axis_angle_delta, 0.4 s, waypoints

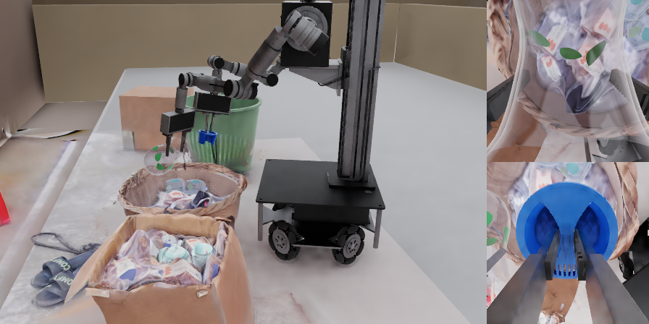R 494 -39 506, 15 14 -98, -88 -44 -20, 14. L 606 114 466, 17 -2 -99, -46 -88 -6, 81. Base. Camera 79 1938 1103, 12 -93 -34, -99 -13 0

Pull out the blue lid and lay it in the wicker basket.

right position: 1.9 1.3 -5.9; rotation: -0.95 0.30 0.07 3.7; gripper: 0.0
left position: 4.8 0.7 -5.2; rotation: 0.05 -0.35 -0.93 26.8; gripper: 4.1
base: 0.0 0.0 0.0
